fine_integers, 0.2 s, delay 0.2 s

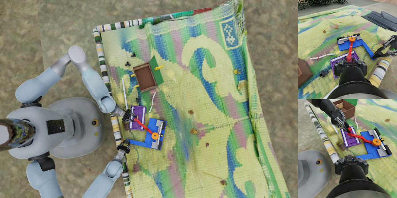R 433 -206 66, 25 40 -88, 83 -56 -2, 27. L 529 -65 79, 46 -44 -77, -68 -73 1, 24. Camera 634 -57 1429, 2 9 -100, 97 -22 0
43287,-20649,6618,-25000,-13189,-6189,2747,52902,-6524,7900,25515,-9928,9147,2392

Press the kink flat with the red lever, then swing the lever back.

43521,-19883,7154,-24765,-13166,-6426,1444,48490,-12168,8430,25292,-9733,9004,1202
